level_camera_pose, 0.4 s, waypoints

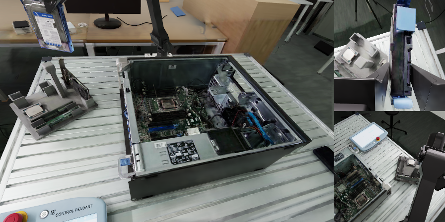R -328 200 562, -49 87 1, 9 4 100, 22. Camera 483, 9 74 67, 99 -13 0
R418550390451587501509504600022

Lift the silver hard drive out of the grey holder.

R435566392466591522553500585016
